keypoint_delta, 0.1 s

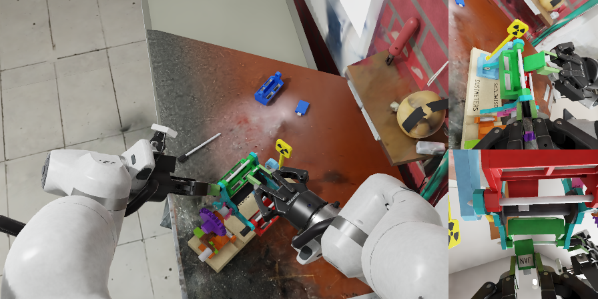R 71 974 521, -68 20 70, -70 9 -71, 27. L -26 984 492, 84 52 15, 52 -71 -48, 12. Camera 1208, 0 86 51, 100 0 0

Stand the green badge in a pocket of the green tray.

R500499502480502481518497520 L500500500494509506506492494
